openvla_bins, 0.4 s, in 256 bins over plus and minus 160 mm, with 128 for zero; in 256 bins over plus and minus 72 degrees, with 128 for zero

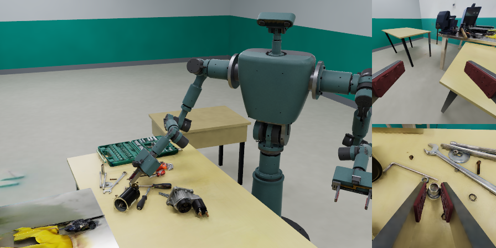R -245 253 1722, -64 77 -5, -43 -31 85, 17. L 557 261 1273, -48 53 -70, -87 -17 46, 86. Base. Camera 862, 0 -94 -34

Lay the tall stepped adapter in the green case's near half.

130 126 127 128 128 128 0 128 128 128 128 128 128 255 128 128 128
